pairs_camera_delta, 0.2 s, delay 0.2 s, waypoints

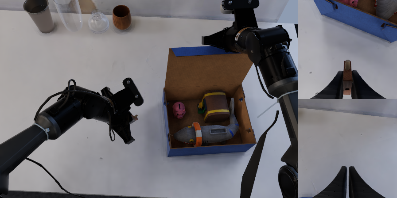R 207 -167 723, -7 -27 96, 100 -6 6, 2. L -55 55 758, 37 23 90, 44 81 -39, 8. Camera 857, 2 -44 -90

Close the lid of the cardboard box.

R: position x=+6 y=+91 z=-14 rotation rx=-8.7 ry=+1.1 rz=-0.3 grip=-1 | L: rotation rx=+0.1 ry=-0.1 rz=-0.5 grip=-7
